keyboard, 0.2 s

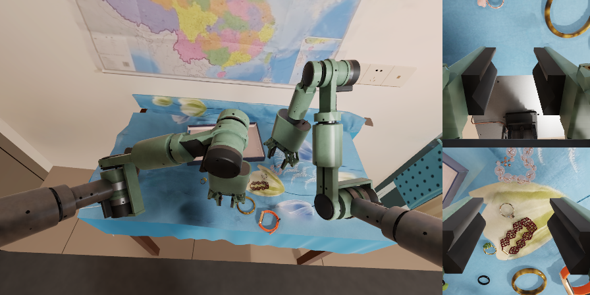R 206 595 411, 0 100 -1, 66 -1 -75, 47. L 27 593 257, 0 100 0, 99 0 -13, 28. Base. Head 0 52. Camera 689, 2 79 61, 100 -2 0

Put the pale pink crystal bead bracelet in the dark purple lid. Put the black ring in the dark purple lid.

R> x1 B 10 1 0.0
